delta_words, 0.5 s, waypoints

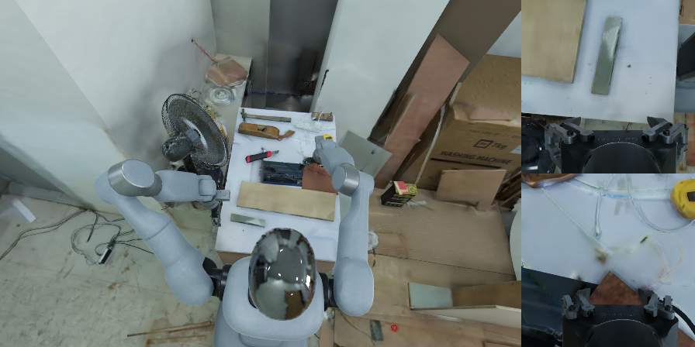R 307 1334 793, -4 95 30, 99 0 13, 74. L -157 1243 454, 14 99 0, 0 0 -100, 101. Camera 1343, 2 88 48, 100 -2 0

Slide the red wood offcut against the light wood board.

R up 3 near 1 tipaway 0 close 1 L right 0 open 1
